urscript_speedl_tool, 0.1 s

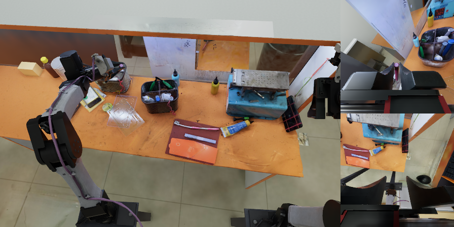R 377 535 261, 2 88 47, 100 -1 -4, 62. L -260 649 567, 85 16 51, 37 50 -78, 16. Camera 854, -8 89 46, 100 8 0

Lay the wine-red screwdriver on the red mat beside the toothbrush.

speedl(in_tool([0.000, 0.000, 0.000, 0.00, 0.00, 0.00]), a=5) # right
rq_move(77) # right
speedl(in_tool([0.097, -0.001, 0.005, 0.15, 0.08, 0.16]), a=5) # left
rq_move(255) # left
